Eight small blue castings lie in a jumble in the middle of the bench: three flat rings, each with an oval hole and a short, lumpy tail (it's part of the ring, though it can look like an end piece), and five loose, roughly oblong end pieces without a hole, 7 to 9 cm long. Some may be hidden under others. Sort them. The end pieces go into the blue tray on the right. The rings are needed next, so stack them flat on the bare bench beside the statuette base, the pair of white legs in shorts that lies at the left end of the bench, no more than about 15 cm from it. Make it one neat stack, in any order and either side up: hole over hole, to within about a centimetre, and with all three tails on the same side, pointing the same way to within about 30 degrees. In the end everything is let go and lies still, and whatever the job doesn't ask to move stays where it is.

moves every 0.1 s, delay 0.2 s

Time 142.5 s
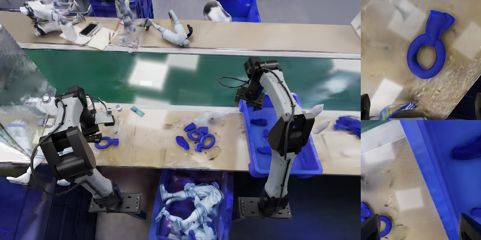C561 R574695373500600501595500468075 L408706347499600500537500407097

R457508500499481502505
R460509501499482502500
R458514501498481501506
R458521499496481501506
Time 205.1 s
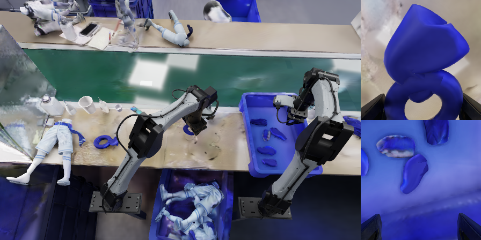C561 R625697361499600498532502595070 L514716354496600496554499416067

L460480499503506496490
L457483497503507497490
L466487497502506497490
L466490497502506498490
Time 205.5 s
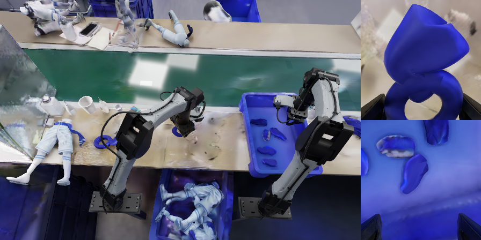C561 R625697361499600498532502595070 L500715354496600495551498414067

L463491496502507498490
L456491495502507498490
L466489498503506497490
L466490497503506497490
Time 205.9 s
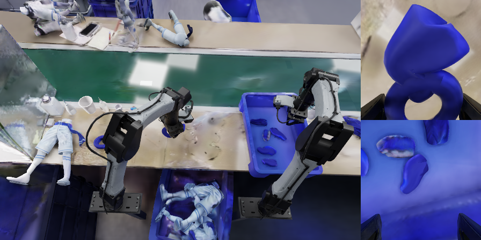C561 R625697361499600498532502595070 L488714352496600494547497412067

L464492496502507498490
L456493494501507498490
L467493496502506498490
L467493495503507498490
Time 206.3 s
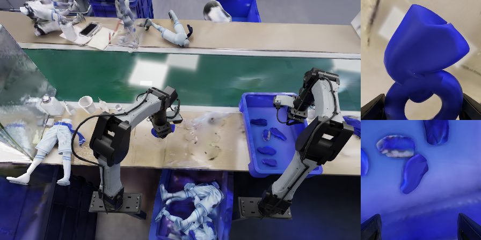C561 R625697361499600498532502595070 L476713352496600495544497410067

L465494495503508498490
L457495494502508498490
L466494496502507498490
L467495495502508499490
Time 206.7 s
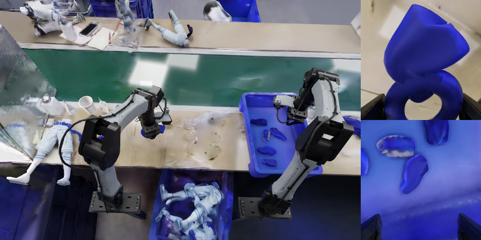C561 R625697361499600498532502595070 L464713351497600495540496409067

L465496493502508499490
L458497493502508499490
L467496495503507499490
L468496495503508499490
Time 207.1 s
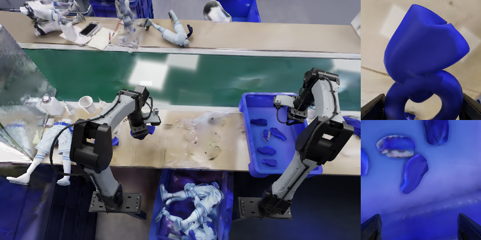C561 R625697361499600498532502595070 L452712350497600494536496407067

L465497493502508499490
L458497492502508499490
L468497494502508499490
L469498494502509499490
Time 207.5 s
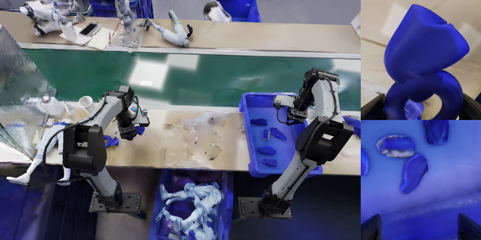C561 R625697361499600498532502595070 L439712349498600494533495406067

L466499493502509499490
L459500492502508499490
L470499493503508499490
L471503493503509499490
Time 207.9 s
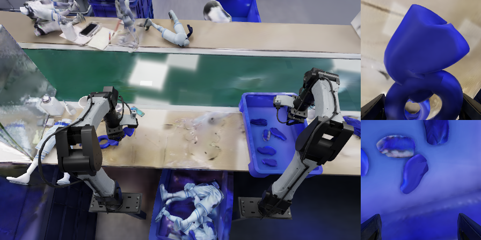C561 R625697361499600498532502595070 L427712348498600494528495404067

L471507493502509499490
L469509492501508499490
L474510492501508499490
L486510492500506499490
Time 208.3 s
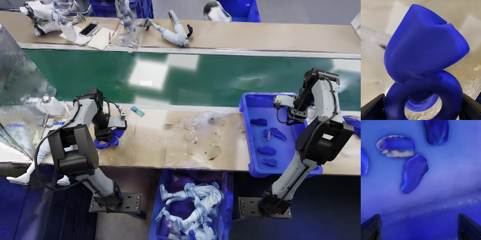C561 R625697361499600498532502595070 L416713347498600497524497403067

L493515492498505499490
L497519493498503499490
L497521492498502499490
L498519491498501498490
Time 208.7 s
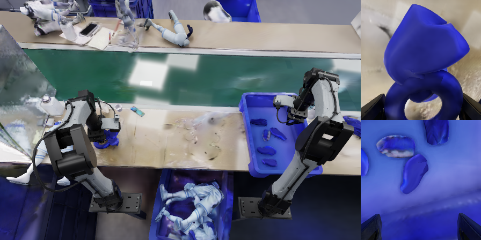C561 R625697361499600498532502595070 L412716347498600499519499402067

L499516491
L499515492
L499516492
L500516492
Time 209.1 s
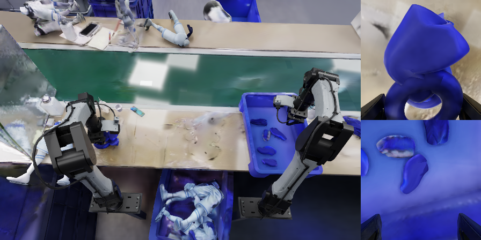C561 R625697361499600498532502595070 L410719347498600498518499402067

L501514492
L502511492
L502508493
L502507492
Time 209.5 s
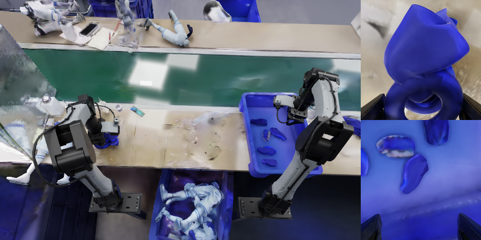C561 R625697361499600498532502595070 L409722347498600498518498402067

L502507492
L502507493
L502505495
L502503498
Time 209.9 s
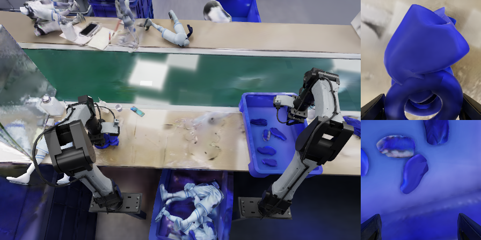C561 R625697361499600498532502595070 L409723345498600497518497402067

L502502499
L502501500
hold
hold
